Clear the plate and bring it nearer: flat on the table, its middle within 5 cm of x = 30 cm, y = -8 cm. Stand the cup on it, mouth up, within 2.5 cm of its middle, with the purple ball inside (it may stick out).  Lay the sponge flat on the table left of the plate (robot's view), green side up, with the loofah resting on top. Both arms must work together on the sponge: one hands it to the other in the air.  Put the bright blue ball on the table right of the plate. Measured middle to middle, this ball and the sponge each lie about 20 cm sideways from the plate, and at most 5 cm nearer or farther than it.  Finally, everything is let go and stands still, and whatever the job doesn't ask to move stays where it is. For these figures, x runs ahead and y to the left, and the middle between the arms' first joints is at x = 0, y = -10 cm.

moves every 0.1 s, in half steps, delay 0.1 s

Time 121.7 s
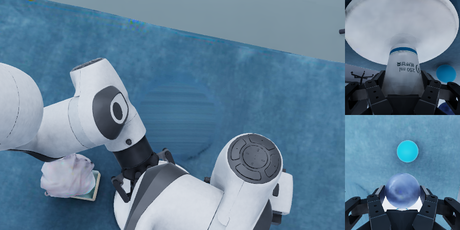C569 R525712283500600499481499402059e490613175 L491732288538567436587497549060e426594270

L492532500495500507490
L492530500495500507490
L492524500495500507490
L492520502497500507490
L492516502497500507490
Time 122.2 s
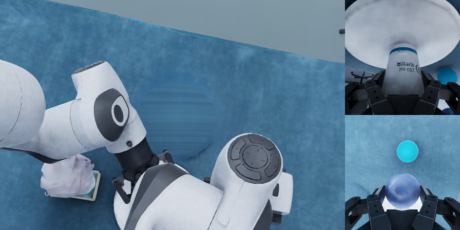C569 R525712283500600499481499402059e490613175 L492735288538567436587497549060e426595273

L492514500497500507490
L492512500497500507490
L492512500495500507490
L492512500495500507490
L490512500495500507490
L489512498495500507490
L489512498495500507490
L489512498495500507490
L489512498495500507490
L489512498495500507490
L493510497497500505490
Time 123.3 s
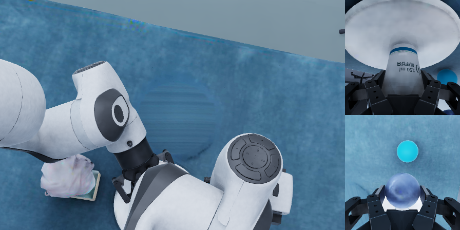C569 R525712283500600499481499402059e490613175 L491735289538567436587498549060e426596273

L498506498
hold
hold
hold
hold
